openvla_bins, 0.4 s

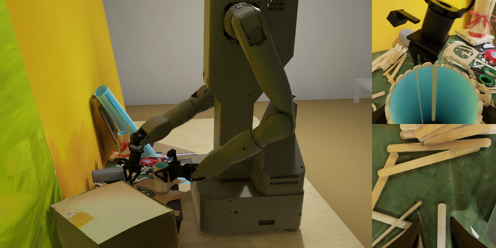R -281 278 2019, -24 97 7, -61 -20 77, 32. L -123 223 1941, -84 3 54, 51 -30 81, 66. Base. Camera 979, 0 -94 -34

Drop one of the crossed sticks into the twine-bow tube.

128 130 133 130 130 127 66 128 128 128 128 128 128 74 128 128 128
